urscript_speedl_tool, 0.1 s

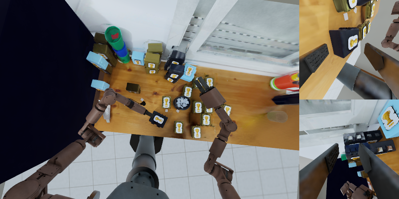R 302 717 172, -50 12 86, -4 99 -16, 42. L -9 860 -40, 71 57 -40, 50 -82 -28, 81. Camera 946, -1 100 7, 100 1 0

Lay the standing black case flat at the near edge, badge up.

speedl(in_tool([0.000, 0.000, 0.000, 0.00, 0.00, 0.00]), a=5) # right
rq_move(124) # right
speedl(in_tool([0.003, 0.001, 0.004, 0.00, 0.00, 0.00]), a=5) # left
rq_move(1) # left
